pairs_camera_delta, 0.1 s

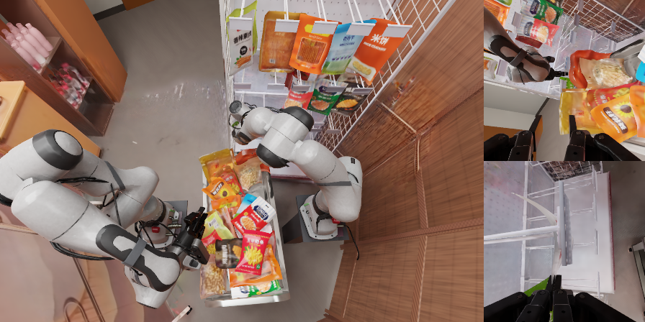R 77 -214 1390, 31 13 94, -7 99 -11, 3. L -157 211 910, 37 -63 68, 19 77 61, 35. Camera 1275, 1 -42 -91

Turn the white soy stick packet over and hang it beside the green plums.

R: position x=+0 y=-8 z=+8 rotation rx=+0.0 ry=-0.1 rz=-0.3 grip=-3 | L: rotation rx=+0.0 ry=-0.1 rz=+0.0 grip=-1
